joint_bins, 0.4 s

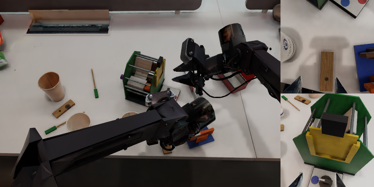R joints 11 123 105 -40 -53 -54, 475 -69 140, 14 84 -52, 99 -16 1, 35. L joints -56 118 101 -60 -28 -67, 310 -23 94, 46 10 -88, 23 -97 1, 37. Camera 8 8 711, 57 5 -82, 4 -100 -4

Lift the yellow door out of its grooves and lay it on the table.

133 100 102 174 141 183 134 149 109 134 118 120 150 111
